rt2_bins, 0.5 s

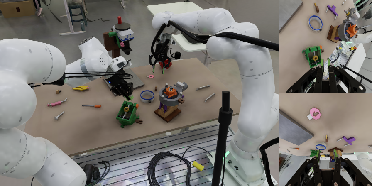R 544 -161 111, -45 28 -85, -40 -91 -9, 54. L 315 74 159, -17 -46 -87, -59 -66 46, 18. Camera -397 231 834, 72 -21 -66, -28 -96 0

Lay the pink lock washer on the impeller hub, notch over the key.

0 149 130 114 85 115 74 94 128 128 128 128 128 128 203
